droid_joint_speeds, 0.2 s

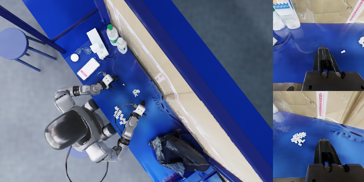R joints -12 -30 26 -11 33 22 -9, 323 -92 28, 83 36 -43, 39 -92 -1, 0. L joints 8 34 -19 -30 -36 23 36, 273 151 28, 90 1 -44, 2 -100 1, 0. Camera 294 -46 1003, 3 4 -100, 81 -59 0

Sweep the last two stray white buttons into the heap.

[0.00, 0.00, 0.00, 0.00, 0.00, 0.00, 0.00, 1.00, 0.09, -0.10, 0.02, 0.05, 0.07, -0.10, 0.12, 1.00]
